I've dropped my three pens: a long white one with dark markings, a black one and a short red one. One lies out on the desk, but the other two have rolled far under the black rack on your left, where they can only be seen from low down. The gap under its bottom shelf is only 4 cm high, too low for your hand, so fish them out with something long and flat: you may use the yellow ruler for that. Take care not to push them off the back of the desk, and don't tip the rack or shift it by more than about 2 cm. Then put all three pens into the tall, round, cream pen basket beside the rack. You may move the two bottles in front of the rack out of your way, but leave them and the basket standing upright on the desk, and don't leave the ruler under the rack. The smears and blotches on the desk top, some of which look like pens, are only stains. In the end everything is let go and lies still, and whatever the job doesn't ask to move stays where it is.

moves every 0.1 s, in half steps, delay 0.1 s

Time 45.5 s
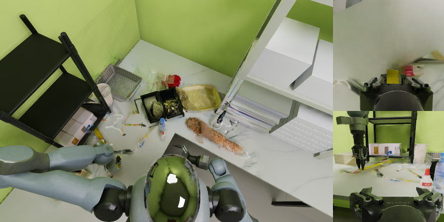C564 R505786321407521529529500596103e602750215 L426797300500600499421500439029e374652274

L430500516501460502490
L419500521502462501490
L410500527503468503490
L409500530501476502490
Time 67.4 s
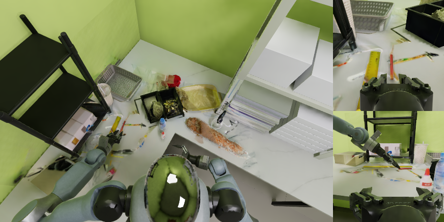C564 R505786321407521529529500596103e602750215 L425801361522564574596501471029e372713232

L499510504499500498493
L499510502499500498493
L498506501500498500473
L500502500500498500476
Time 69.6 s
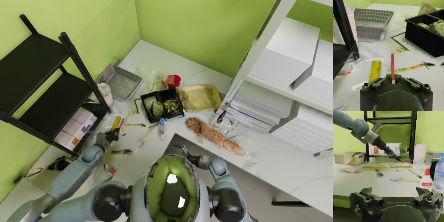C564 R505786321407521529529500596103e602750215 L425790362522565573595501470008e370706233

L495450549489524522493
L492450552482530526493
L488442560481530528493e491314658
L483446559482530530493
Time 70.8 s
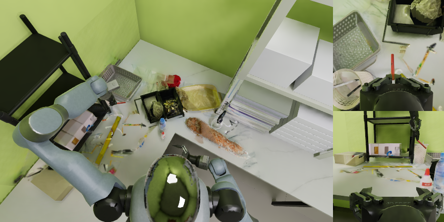C564 R505786321407521529529500596103e602750215 L422758392503598519544516412008e402636303

L457432583480526539493
L445432584479522543493e624526586
L423448574485508542493e596546575
L406462566492494538493
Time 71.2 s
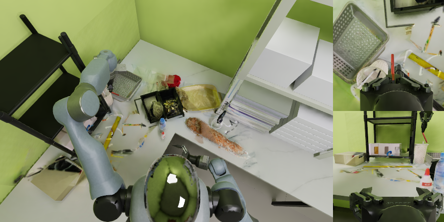C564 R505786321407521529529500596103e602750215 L415747404480598504523508403008e425636319

L389482542497480532493
L393492534504474530493
L418496519504480522493
L452498514502488514493
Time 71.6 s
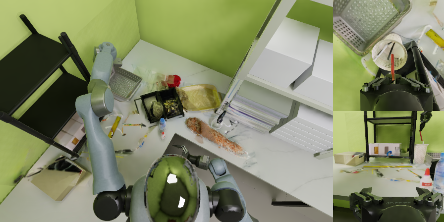C564 R505786321407521529529500596103e602750215 L393744413456590496533512406008e434650331

L478494510502494506493
L493494506
L497494503
L499496502
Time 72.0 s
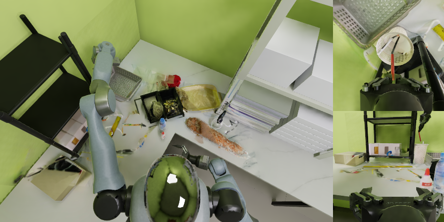C564 R505786321407521529529500596103e602750215 L389744415453588494536514408008e435654333

L499496502
L498496501
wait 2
L495516504
L490534507501502502493
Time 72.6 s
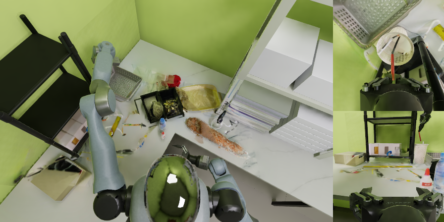C564 R505786321407521529529500596103e602750215 L389744415453588495537514408008e435655333

L484568511501506502493
L481588514500508500493
L488594508
L493584506498502501493
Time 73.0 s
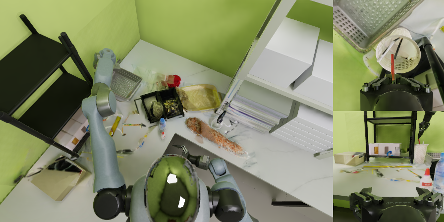C564 R505786321407521529529500596103e602750215 L385758417452588496533514407008e433663335

L505574505
L511574503
L513556501
L510540499e494520502
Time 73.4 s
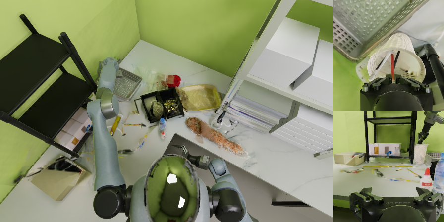C564 R505786321407521529529500596103e602750215 L386774417452587496532513406008e433673338

L505516505502502499514e491508498
L503506503502500499513
L498498501500500500511
hold
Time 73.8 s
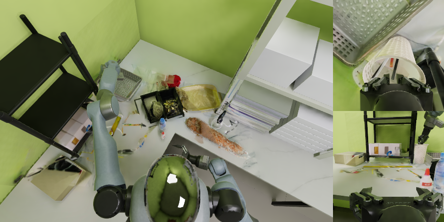C564 R505786321407521529529500596103e602750215 L387778417452588497532514406018e433675338

hold
hold
hold
hold
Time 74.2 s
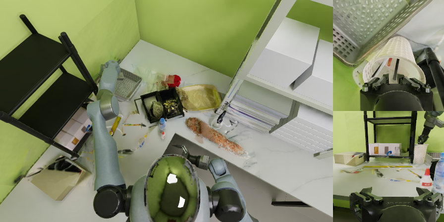C564 R505786321407521529529500596103e602750215 L387778417452588497532514406020e433675338

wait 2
L502480501
L504458501
L507414502
L510384499
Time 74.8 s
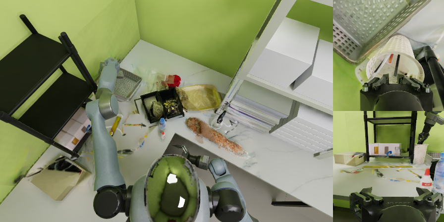C564 R505786321407521529529500596103e602750215 L387774417452588497532514406020e432673337

L519376501502500501519
L524386495502500501519
L521424492498500501519
L513452496498500501510
